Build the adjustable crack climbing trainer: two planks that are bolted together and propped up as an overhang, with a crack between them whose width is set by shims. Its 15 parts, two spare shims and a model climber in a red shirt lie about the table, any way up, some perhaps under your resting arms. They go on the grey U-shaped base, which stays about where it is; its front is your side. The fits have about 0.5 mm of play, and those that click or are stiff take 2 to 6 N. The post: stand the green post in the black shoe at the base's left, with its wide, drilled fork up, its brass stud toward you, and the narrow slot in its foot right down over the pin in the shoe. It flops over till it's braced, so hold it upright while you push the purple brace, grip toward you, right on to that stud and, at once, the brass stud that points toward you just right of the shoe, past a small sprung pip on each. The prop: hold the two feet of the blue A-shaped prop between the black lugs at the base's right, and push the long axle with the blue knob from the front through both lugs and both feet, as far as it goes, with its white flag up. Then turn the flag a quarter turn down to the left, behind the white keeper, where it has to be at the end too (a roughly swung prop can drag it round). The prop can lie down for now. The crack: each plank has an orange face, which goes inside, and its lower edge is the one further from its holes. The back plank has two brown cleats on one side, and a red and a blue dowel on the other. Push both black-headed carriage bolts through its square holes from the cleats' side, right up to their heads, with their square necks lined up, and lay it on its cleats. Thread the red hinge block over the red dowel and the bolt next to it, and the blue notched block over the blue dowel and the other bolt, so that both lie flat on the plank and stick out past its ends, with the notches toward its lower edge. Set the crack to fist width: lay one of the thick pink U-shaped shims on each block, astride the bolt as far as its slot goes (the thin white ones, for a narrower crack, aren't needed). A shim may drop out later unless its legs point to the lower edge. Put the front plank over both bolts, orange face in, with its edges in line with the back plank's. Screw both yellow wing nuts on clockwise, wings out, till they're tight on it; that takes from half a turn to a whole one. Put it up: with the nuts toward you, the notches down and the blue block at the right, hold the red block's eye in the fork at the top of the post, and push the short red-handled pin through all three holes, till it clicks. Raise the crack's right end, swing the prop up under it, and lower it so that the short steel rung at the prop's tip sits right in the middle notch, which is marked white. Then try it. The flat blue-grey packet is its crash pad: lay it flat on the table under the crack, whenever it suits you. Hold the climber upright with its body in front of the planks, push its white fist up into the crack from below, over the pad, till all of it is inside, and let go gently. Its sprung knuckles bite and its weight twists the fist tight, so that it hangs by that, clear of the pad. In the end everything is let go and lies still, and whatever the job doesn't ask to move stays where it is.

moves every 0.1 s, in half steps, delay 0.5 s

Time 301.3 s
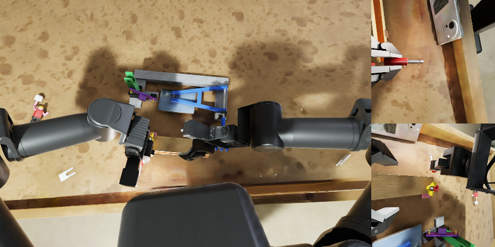C572 R498688296430571508511500599079e612615276 L462698284489598485401491513016e398610266

L489490513505470492490e475508466
L489488515505468492490
L489490515505466492490
L489490513503470494490
